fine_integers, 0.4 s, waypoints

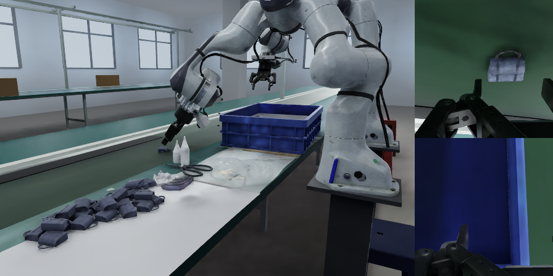R 545 -401 225, -4 46 -89, 100 9 0, 88. L 679 295 45, 53 21 -82, -35 94 1, 66. Camera -114 1270 335, 51 -83 -22, -85 -52 0
54460,-40073,22498,-18577,-20329,-4590,8840,67860,29498,4523,-4488,24995,1528,6649

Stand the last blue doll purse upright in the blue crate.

54482,-40056,22460,-18556,-20331,-4627,8825,69264,29884,1923,-4425,24994,1476,6635
